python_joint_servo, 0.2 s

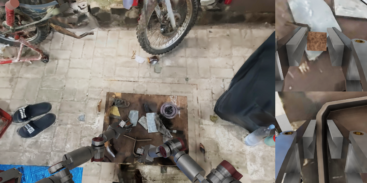R joints 138 -106 -113 -17 28 47 -46, 314 17 18, 10 36 -93, 96 -27 -1, 14. L joints 51 110 -51 -5 37 8 -63, 507 86 26, 53 -38 -76, -58 -81 -1, 27. Camera 48 2 1450, 43 3 -90, 6 -100 0
right.servo_j([2.400, -1.854, -1.965, -0.296, 0.496, 0.819, -0.805])
right.gripper.move(0.014)
left.servo_j([0.895, 1.916, -0.886, -0.091, 0.643, 0.136, -1.097])
left.gripper.move(0.027)

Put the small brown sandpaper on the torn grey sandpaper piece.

right.servo_j([2.397, -1.853, -1.966, -0.308, 0.494, 0.824, -0.802])
right.gripper.move(0.036)
left.gripper.move(0.042)
